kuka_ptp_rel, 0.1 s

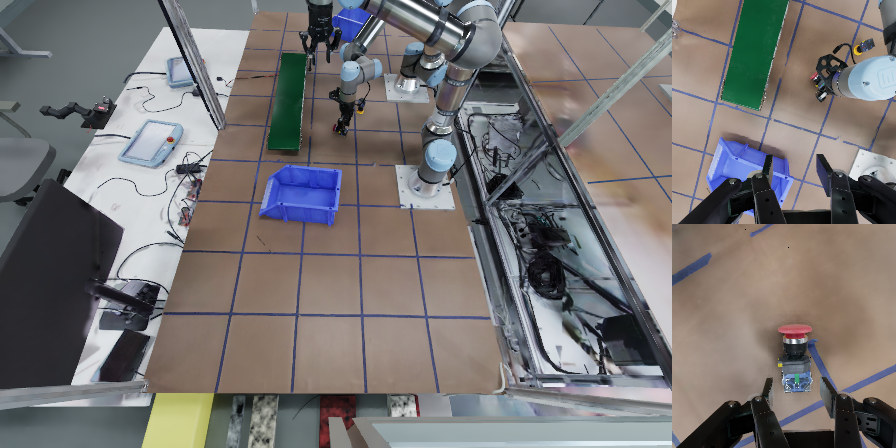R joints 124 -70 113 -134 -91 60, 372 35 45, 0 0 -100, -45 -89 0, 53. L joints -98 -95 -66 -109 90 65, 487 177 466, 0 0 -100, -95 -32 0, 50. Camera 446 1133 1019, -3 -48 -88, -100 -1 4

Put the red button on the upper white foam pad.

R: PTP_REL {A1 0.03, A2 0.24, A3 0.00, A4 -0.27, A5 0.00, A6 0.03}
R: GRIP(53.5)
L: GRIP(50.9)
